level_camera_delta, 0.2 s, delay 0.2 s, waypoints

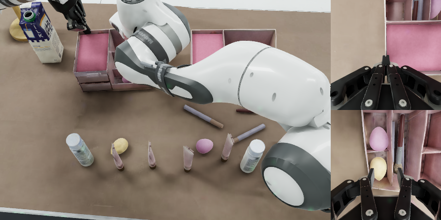R -91 783 614, -4 98 20, -2 -20 98, 46. L -281 749 737, 26 96 1, 3 0 -100, 3. Camera 863, -3 86 50, 100 4 0

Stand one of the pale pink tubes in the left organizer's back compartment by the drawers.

R529455431496504513493 L500500499500501501497
